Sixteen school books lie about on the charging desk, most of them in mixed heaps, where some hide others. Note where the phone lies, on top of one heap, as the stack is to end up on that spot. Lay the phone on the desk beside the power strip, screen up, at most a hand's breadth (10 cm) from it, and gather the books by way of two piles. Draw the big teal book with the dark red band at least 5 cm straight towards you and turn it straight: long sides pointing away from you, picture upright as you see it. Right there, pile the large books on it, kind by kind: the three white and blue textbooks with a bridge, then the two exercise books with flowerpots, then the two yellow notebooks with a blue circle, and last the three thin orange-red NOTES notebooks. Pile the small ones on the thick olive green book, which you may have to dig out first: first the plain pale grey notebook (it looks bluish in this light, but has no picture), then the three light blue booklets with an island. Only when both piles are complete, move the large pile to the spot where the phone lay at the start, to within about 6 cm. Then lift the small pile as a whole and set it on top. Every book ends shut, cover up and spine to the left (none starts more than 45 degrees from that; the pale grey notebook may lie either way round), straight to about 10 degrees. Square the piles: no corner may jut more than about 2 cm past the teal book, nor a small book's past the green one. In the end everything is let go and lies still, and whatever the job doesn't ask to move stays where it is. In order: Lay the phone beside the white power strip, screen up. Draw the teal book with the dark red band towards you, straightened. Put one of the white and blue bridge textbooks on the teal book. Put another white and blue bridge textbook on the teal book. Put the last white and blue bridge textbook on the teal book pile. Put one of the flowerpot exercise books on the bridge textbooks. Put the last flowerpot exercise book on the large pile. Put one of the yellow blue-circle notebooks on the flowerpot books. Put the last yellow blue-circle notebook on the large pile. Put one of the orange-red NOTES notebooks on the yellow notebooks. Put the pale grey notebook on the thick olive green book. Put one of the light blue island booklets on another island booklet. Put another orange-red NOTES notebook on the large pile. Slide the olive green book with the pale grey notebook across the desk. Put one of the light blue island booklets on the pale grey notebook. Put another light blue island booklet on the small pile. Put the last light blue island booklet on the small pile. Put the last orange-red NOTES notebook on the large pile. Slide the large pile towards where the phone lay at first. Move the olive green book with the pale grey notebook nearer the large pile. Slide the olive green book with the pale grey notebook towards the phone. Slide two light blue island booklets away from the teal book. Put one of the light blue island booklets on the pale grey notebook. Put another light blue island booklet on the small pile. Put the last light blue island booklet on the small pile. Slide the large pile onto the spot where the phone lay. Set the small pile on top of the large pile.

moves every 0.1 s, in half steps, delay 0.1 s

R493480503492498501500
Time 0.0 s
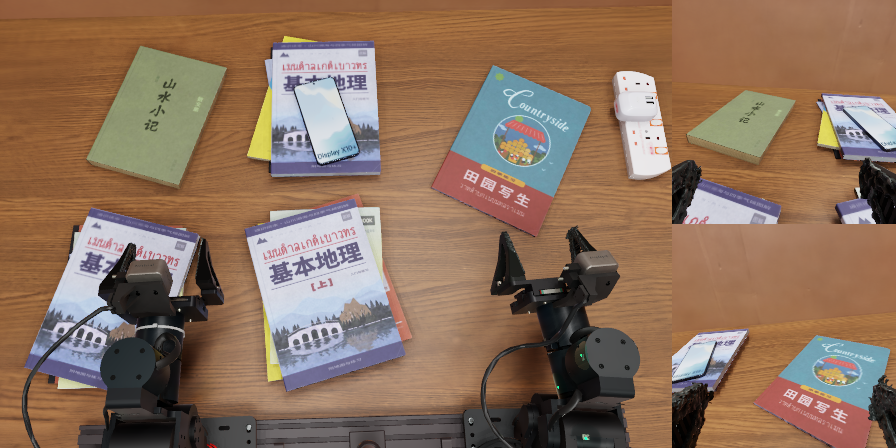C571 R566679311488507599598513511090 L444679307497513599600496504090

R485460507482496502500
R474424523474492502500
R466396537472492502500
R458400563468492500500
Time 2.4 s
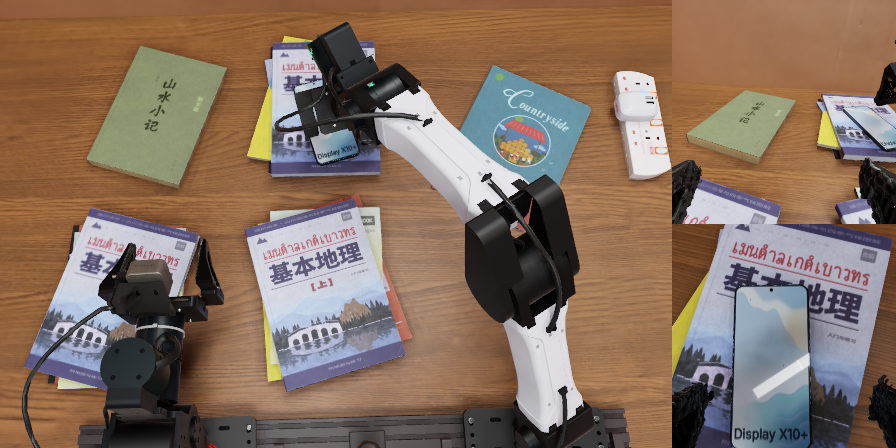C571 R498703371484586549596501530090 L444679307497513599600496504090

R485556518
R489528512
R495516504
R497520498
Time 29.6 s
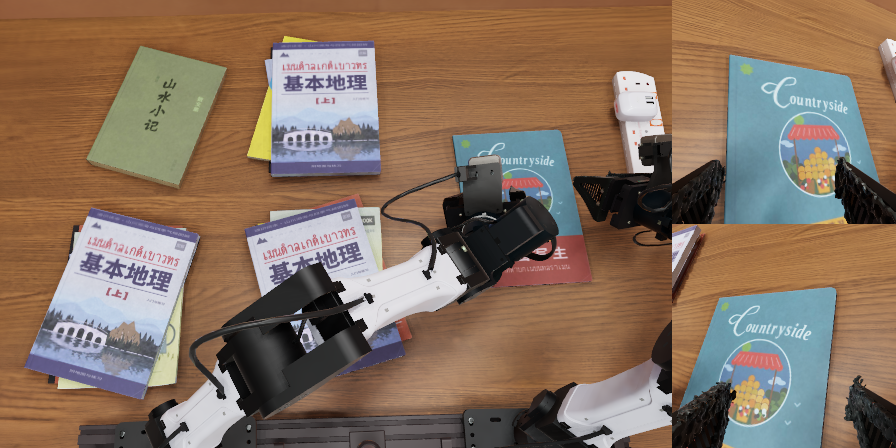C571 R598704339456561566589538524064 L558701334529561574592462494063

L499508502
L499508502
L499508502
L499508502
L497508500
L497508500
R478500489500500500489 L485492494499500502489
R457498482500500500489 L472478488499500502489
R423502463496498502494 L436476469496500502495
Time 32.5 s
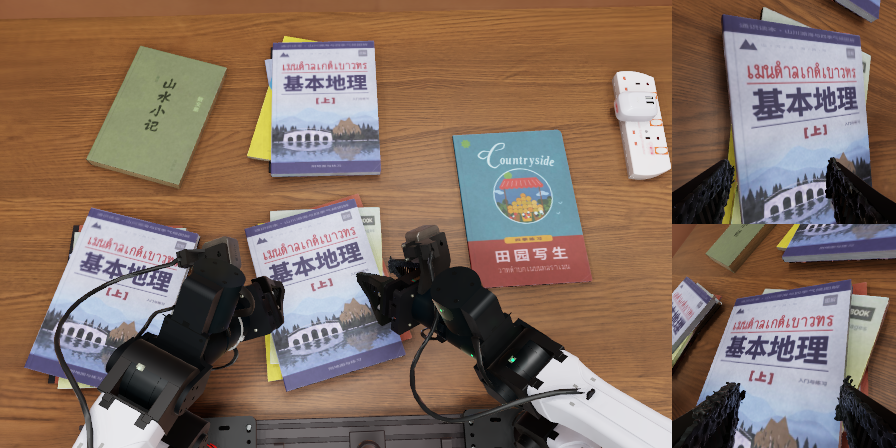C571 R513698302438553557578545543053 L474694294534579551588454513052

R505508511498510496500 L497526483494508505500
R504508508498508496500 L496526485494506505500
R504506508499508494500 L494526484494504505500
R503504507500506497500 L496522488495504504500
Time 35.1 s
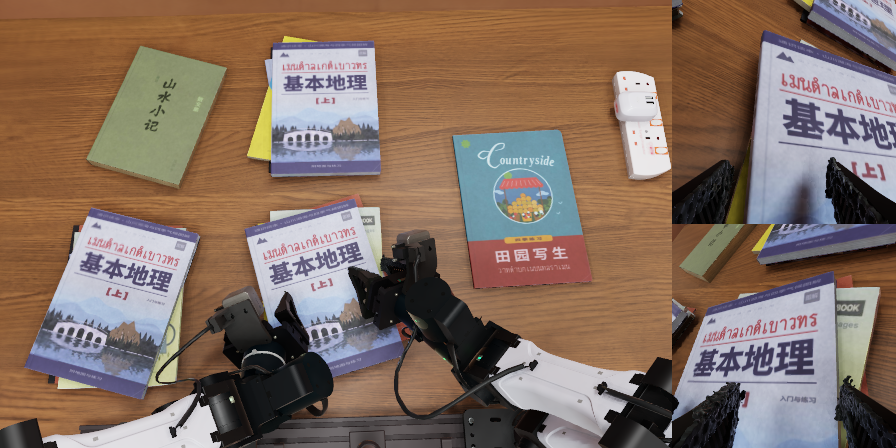C571 R510709305444552564582545536053 L474712294500555583589462525052

R519540487495502494500 L498502503508494499500
R516534487496500495500 L498502503507496497500
R516530487496500495500 L499500502507496497500
R516526487496500495500 L499496502506496499500
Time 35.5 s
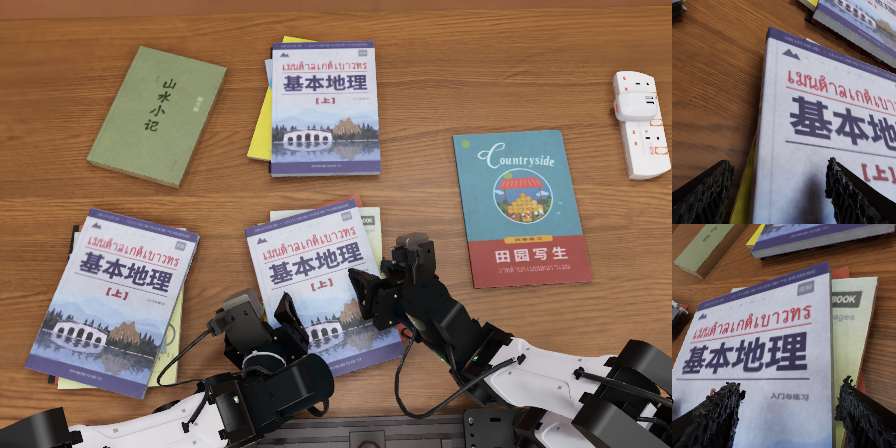C571 R510711305444552564582545535053 L474713294499555584589462526052

R516520487 L499494502507496497500
R516520487 L500490503507498497500
R516520487 L500492503507498497500
R515520489 L500490503507496497500
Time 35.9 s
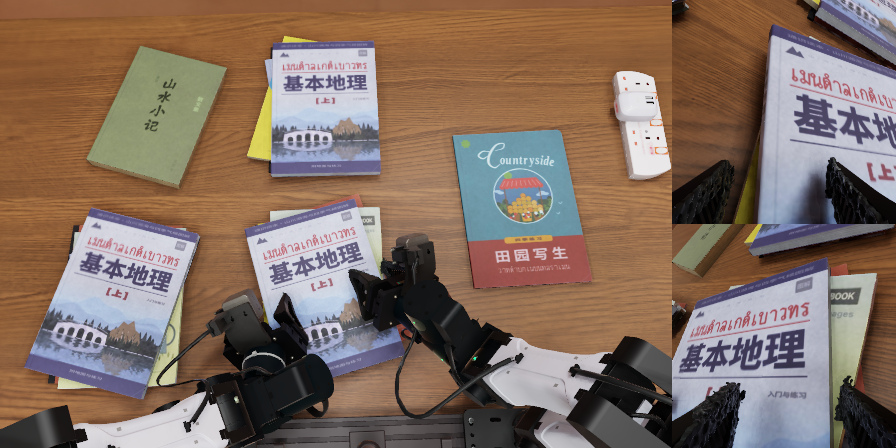C571 R511712305444553564582545535053 L474713294499555584589462526052

R513516492 L500492503506498499500
R508508496 L500494503
R504502498
hold
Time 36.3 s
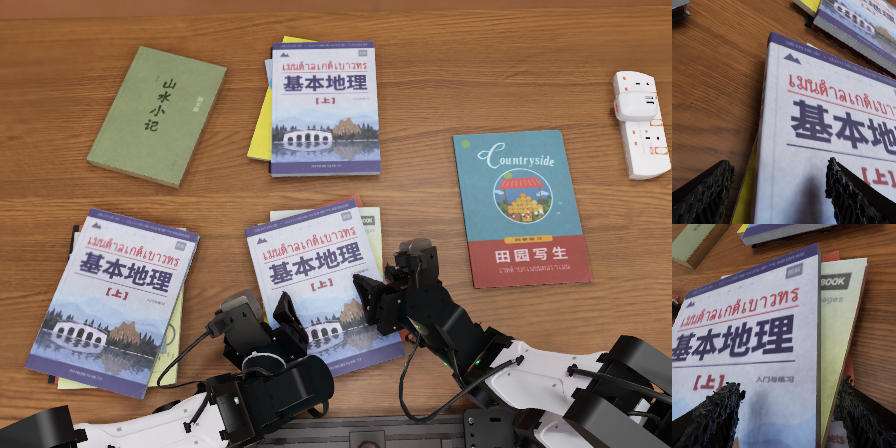C571 R512714304445554564583544534053 L474712294499553585588460526052

hold
hold
R493498490 L516500492501500498500
R484498481 L529498484
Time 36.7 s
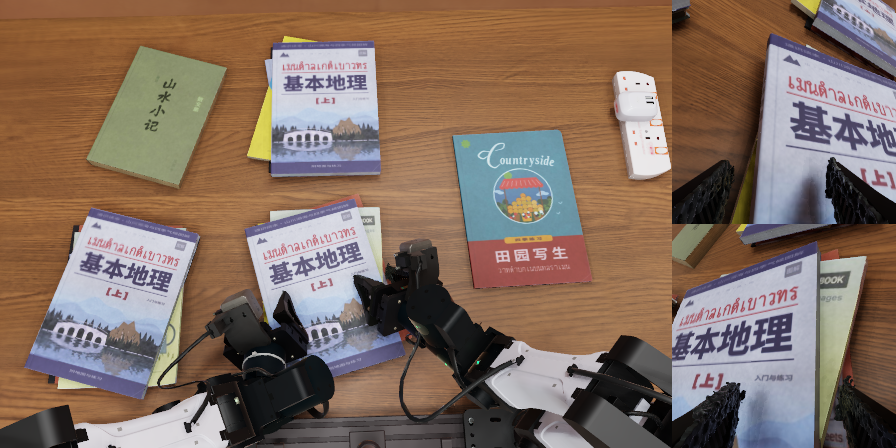C571 R511714303445554563583543535053 L474713293499553585590463524052

R476494478497496505500 L535492488500500490500
R474492482494492508500 L542482500501498478500
R456482472491482516500 L548480502498500474500
R437474461488470524500 L559478503496504470500
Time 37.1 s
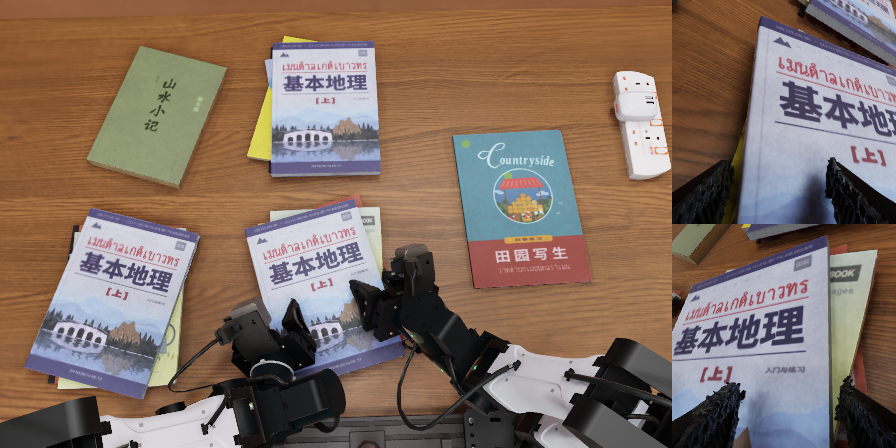C571 R511714302445554564583543535053 L478713292501553585588459525052

R431470456487466525500 L560478501494506471500
R423466450486462527500 L568476501495506469500
R423458450486462527500 L569466502495506469500
R421450452488462528500 L571456504496506468500
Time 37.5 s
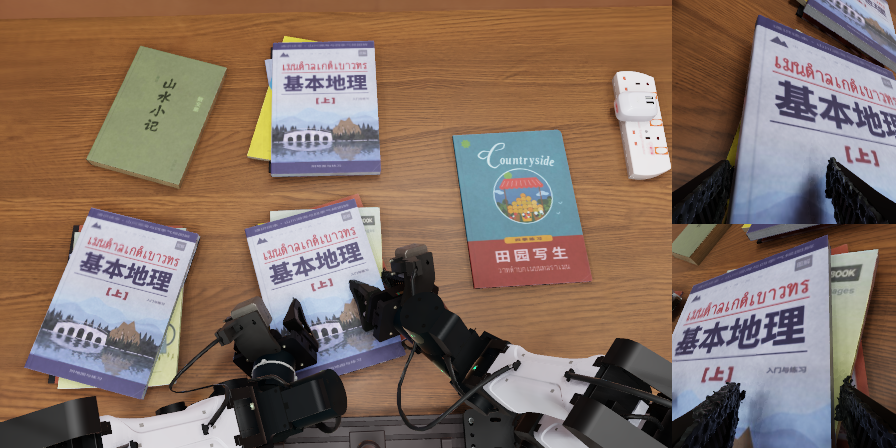C571 R511714301445555563583544535053 L478713292501553585588459525052

R419434455489462529500 L571440506497506466500
R418422460492464531500 L573428508500506466500
R417402466495466531500 L569412510503504465500
R416388470499466533500 L565404512505504465500
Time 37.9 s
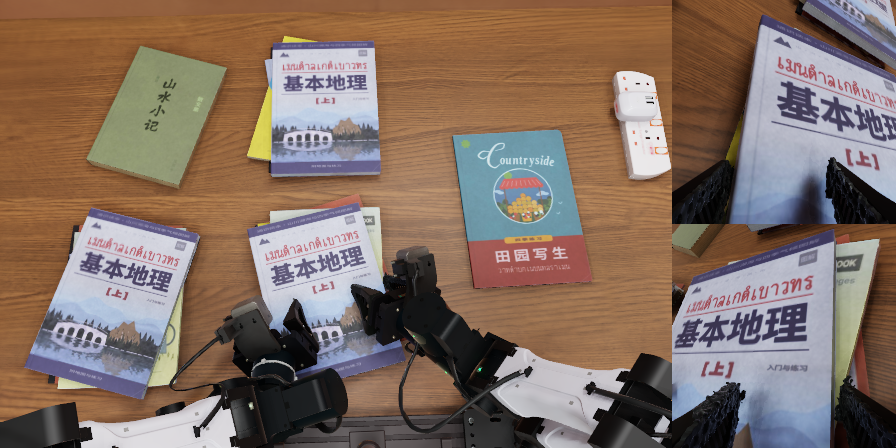C571 R511713299445558560583544534053 L478710291501555583588460525052

R414374473502468536500 L561398511505502465500
R412366475502468538500 L556396510506502467500
R414362473501468537500 L555394509506502467500
R418360471502468536500 L555394509506502467500
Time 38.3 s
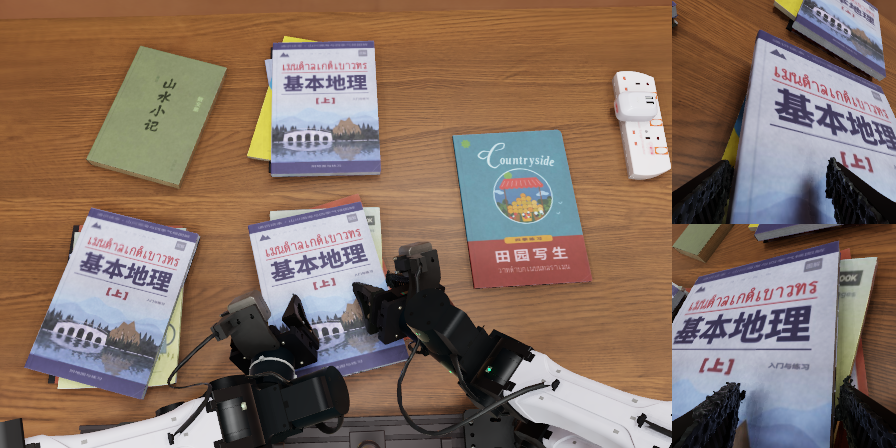C571 R512706299445558560583544534053 L478701291501555584588460525053

R428358474502468536500 L561392511506504467500
R437358475502468536500 L565392512503506468500
R456362483505468535500 L584396520503510468500
R470368491505468535500 L599404526502514470500
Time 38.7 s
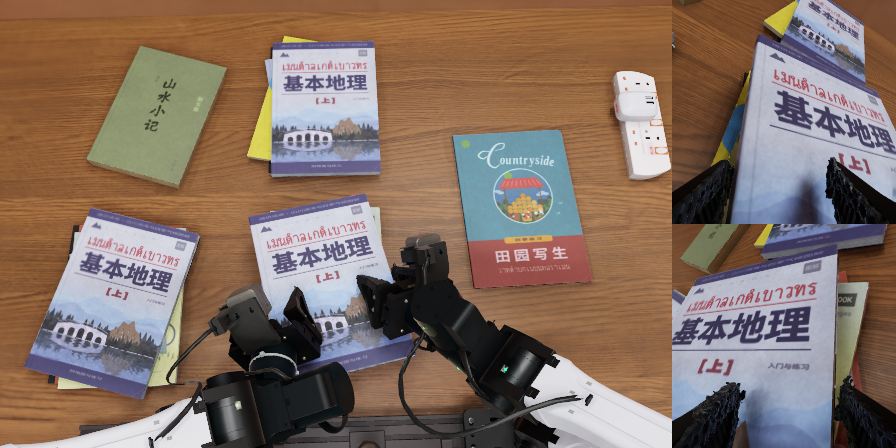C571 R516696302447558562584544531053 L482690293503553585587456524053

R480390493506466533500 L610424531500518473500
R483408490505462531500 L615442532497520476500
R482424487505460528500 L614454529495522479500
R480432483505458528500 L616460526494526481500
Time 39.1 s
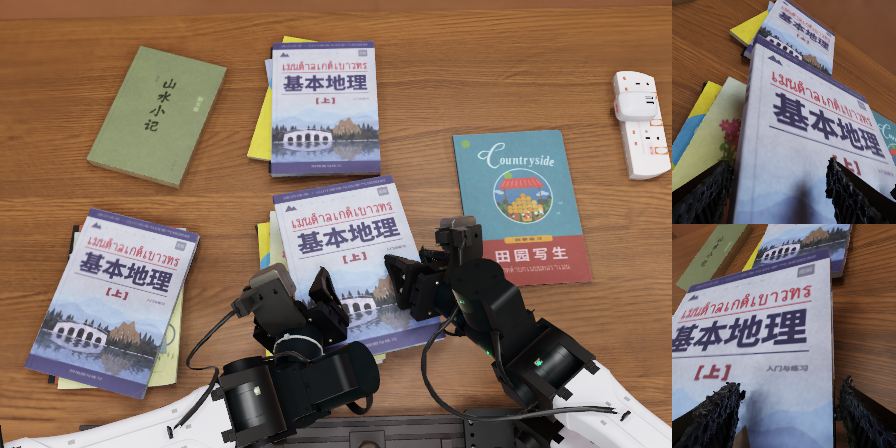C571 R525693306450557565585545527053 L491686298506550586586453522053

R478436482508456527500 L616460526495526479500
R478440482508456527500 L618462524495528479500
R479444481506456526500 L619460523493528478500
R478448479504454525500 L619458523493530478500
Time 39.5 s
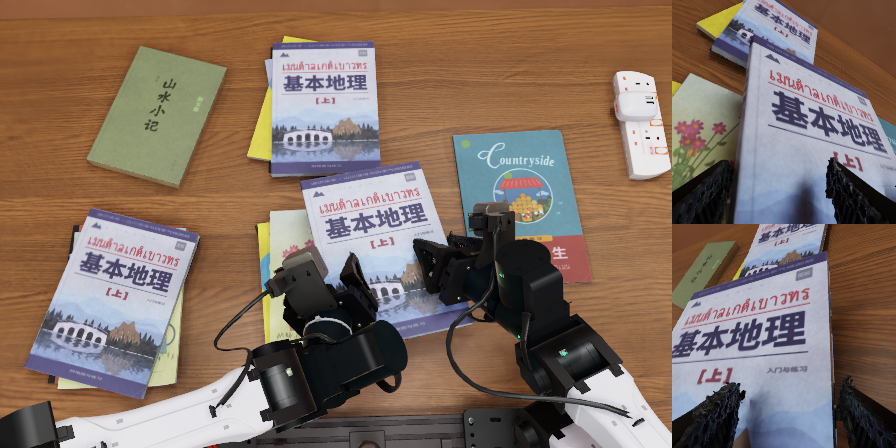C571 R535691311451555568586546525053 L501686303509550586587454518053

R478444482507456525500 L621456522493530478500
R478440489512456525500 L622454525496530478500
R479438495512456525500 L626452526496530478500
R481436499513456526500 L628452527497530476500
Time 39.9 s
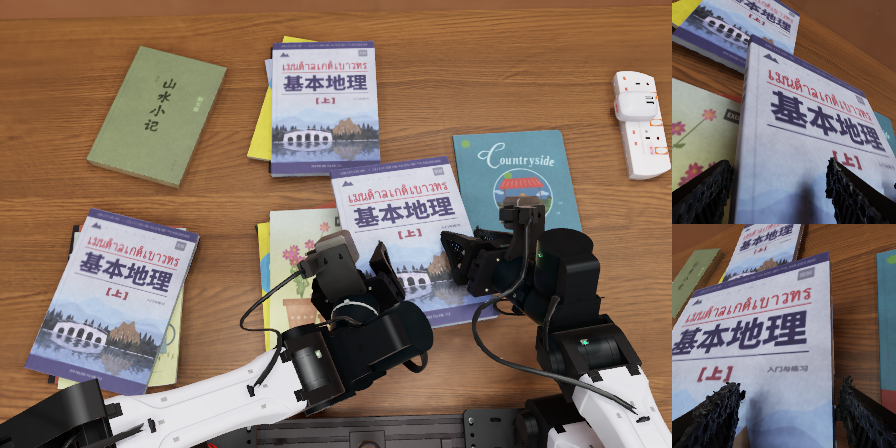C571 R546692315453556569586546521053 L512687309514551585588454513053

R485436504516458526500 L632452527497530476500
R485438507516458526500 L635454527497532476500
R489442509518460527500 L638456526496534475500
R491442513520460527500 L641456526496534475500
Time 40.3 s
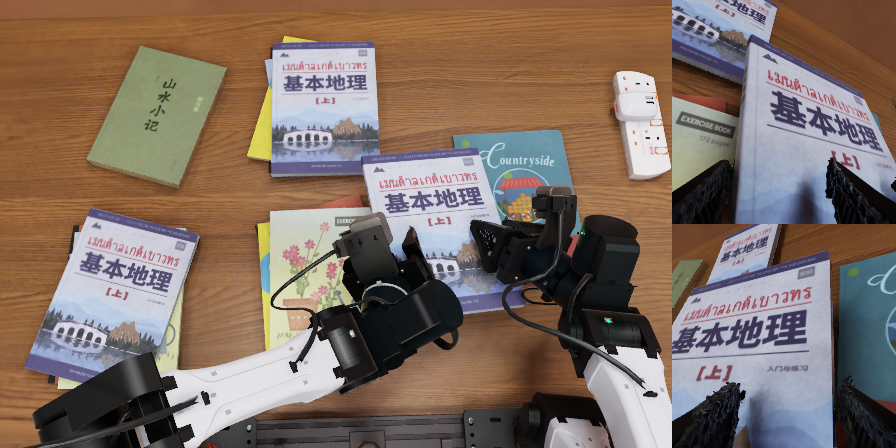C571 R557694319456556570587547518053 L523687314518551584588454509053

R491446516520460527500 L645458524496536475500
R493446520523462526500 L648458523498536474500
R494448523523462526500 L649458522497538473500
R494448523523464526500 L650458520497538473500
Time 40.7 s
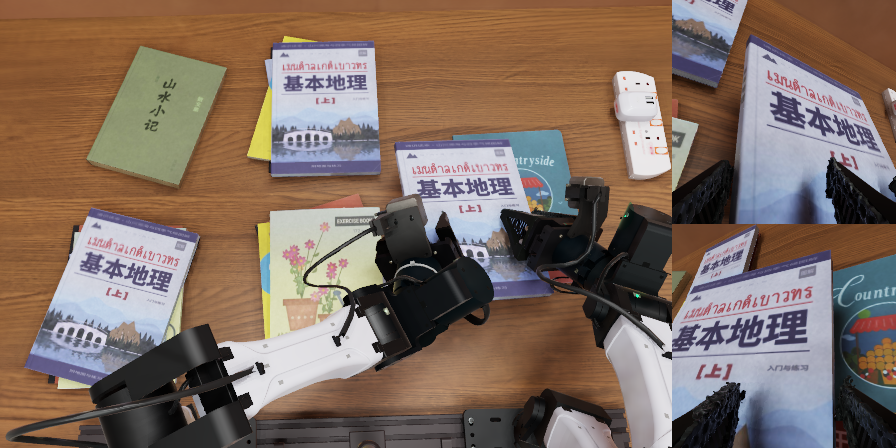C571 R570696324458556572587547515053 L535689321522550584589454504053

R494448525525464527500 L651456518497538473500
R495450528525466527500 L651456516498540474500
R495452531525466527500 L651456516498540474500
R497452532526468526500 L650456513497540476500
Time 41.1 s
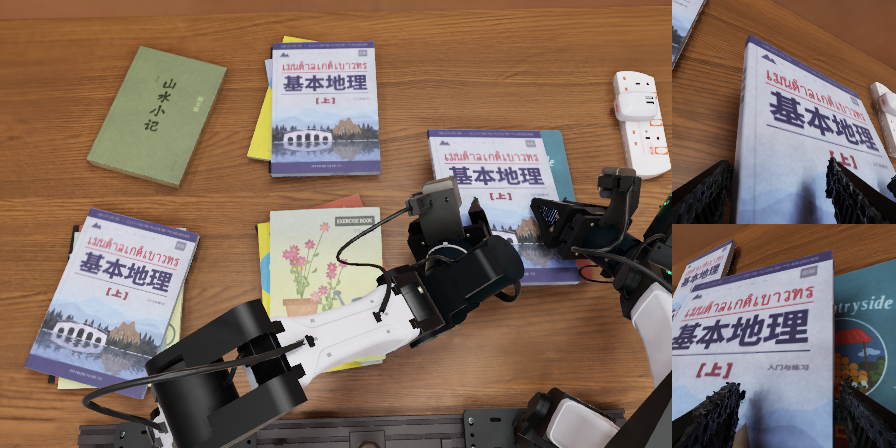C571 R581698329460555573588546513053 L547691327526550583588453500053

R497460532526470526500 L650462510497540476500
R495468531526470526500 L648468509497540473500
R483488527523470526500 L636484501496540475500
R474500523523470526500 L628498495496540475500
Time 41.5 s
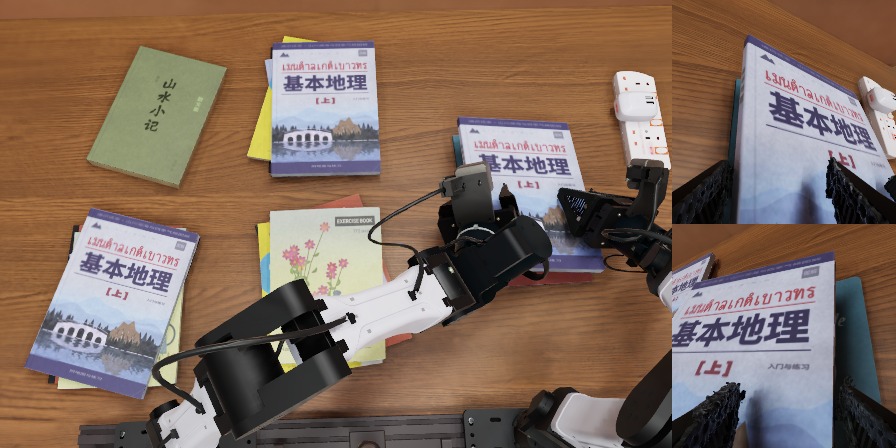C571 R591702333462554575588545512053 L557694332530549582588453497053

R455512515519468528500 L610512487496538478500
R444518507518468530500 L598524479495536479500
R434516503518470530500 L587526473494534481500
R427518495517470532500 L581528469493534483500
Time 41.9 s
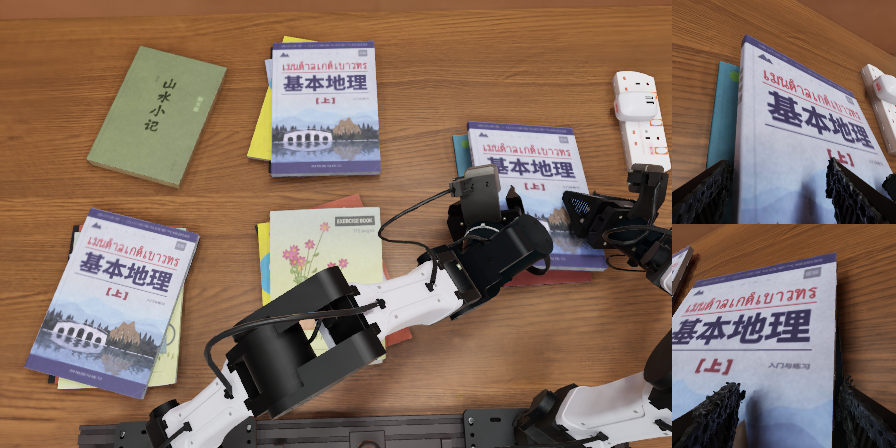C571 R595711336463554576589543513053 L561705335532549581588452495053

R424516486510472534500 L576522465493532483500
R421512483507472535500 L573520463490534483500
R419504482507472535500 L571510462489534485500
R421498483507474535500 L571504462490534483500
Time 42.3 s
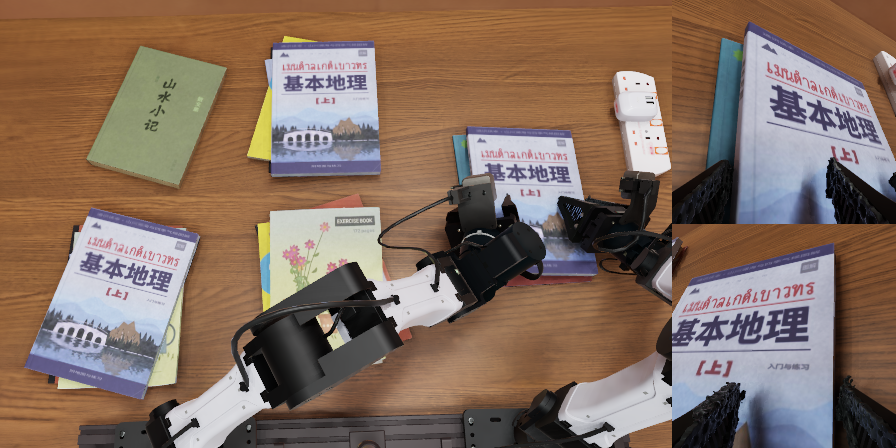C571 R595718335463554576589544513053 L561713335531550581588454495053

R444492492508480523500 L546504476494524491500
R466492500506486512500 L521508488496514499500
R482494502504490508500 L505508496498508503500
R498496506503496502500 L487508505500502507500
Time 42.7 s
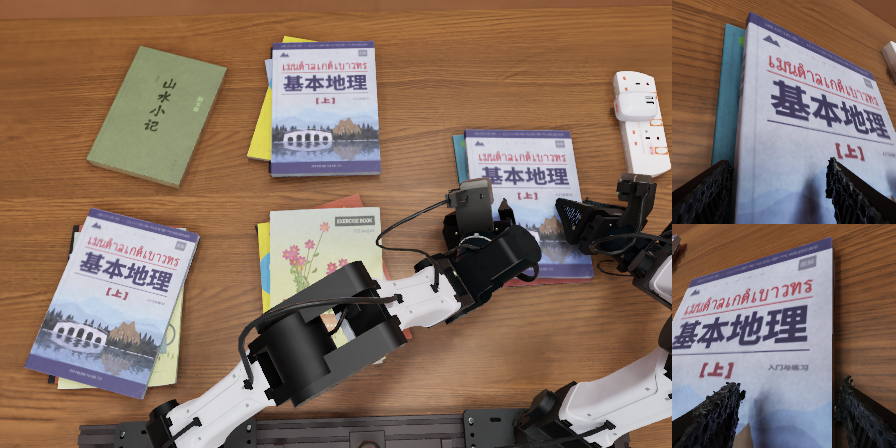C571 R595718335463553576589543514053 L560715334531551580589454494053

R512486514510496497500 L479504505501502506500
R528476522515496493500 L475498504
R539454532521494488500 L475482504
R547436538526494484500 L476464503
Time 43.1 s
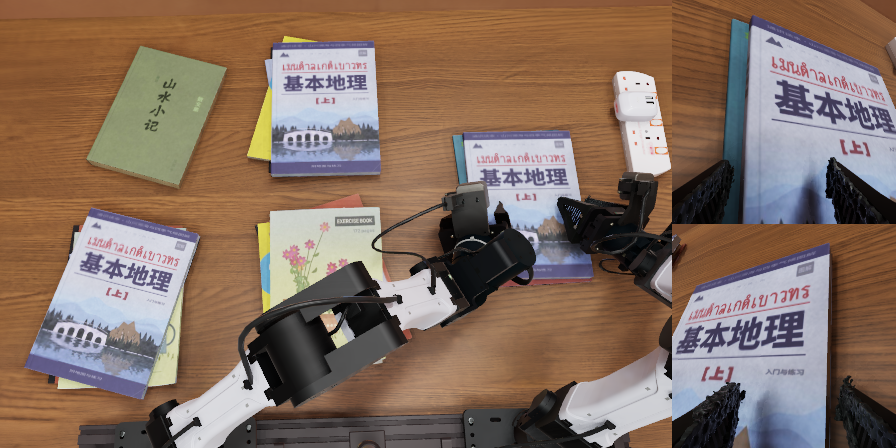C571 R599716338465551578591538516053 L558717333531552580590456494053

R536414535529494484500 L487434508502502497500
R524394532529494484500 L500400514507502490500
R496408499502494504500 L500392514505502493500
R470434469477496525500 L490402510499502502500
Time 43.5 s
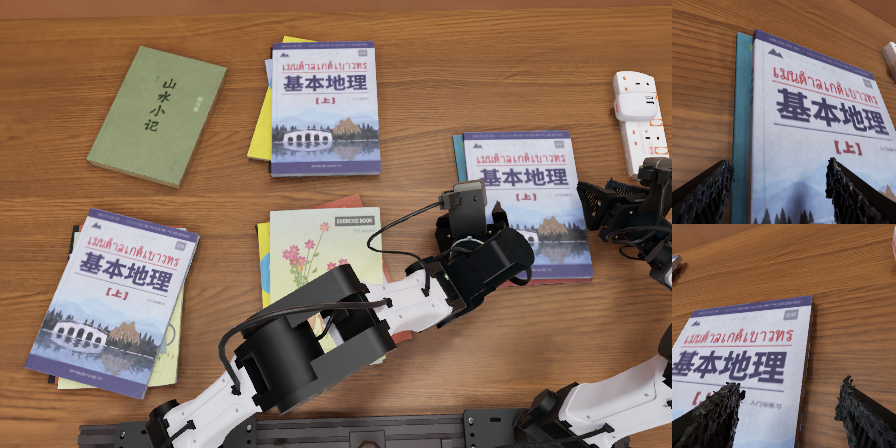C571 R601707339466550580592535518053 L557709332531552580590456493053

R477456477483496520500 L494426513
R496462499503496507500 L505436518505502493500
R505466513510496500500 L508448520506502492500
R505468511510498500500 L506456519505502493500
